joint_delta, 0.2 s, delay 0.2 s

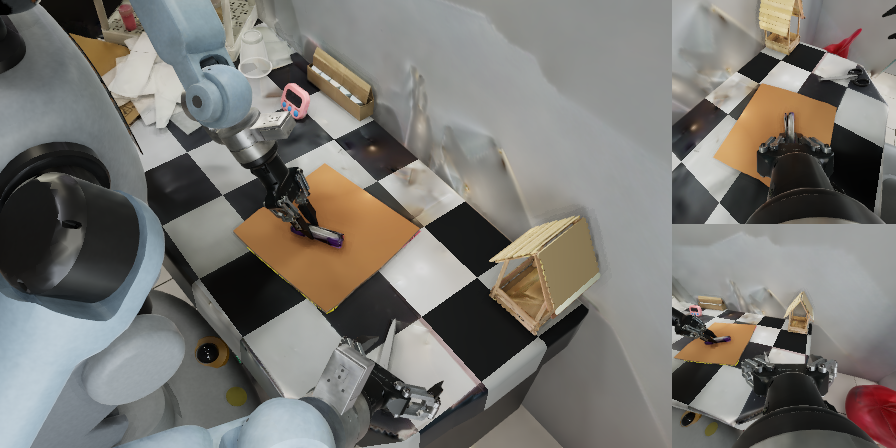R joints -110 77 73 135 17 -32 -40, 300 -341 128, 78 21 -59, 27 -96 2, 104. L joints 142 58 -75 -118 -100 15 -27, 367 -13 24, 26 -43 -86, -85 -53 0, 23. Camera -29 -609 930, 38 50 -78, 81 -59 1

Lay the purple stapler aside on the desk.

L447477482458463532499493
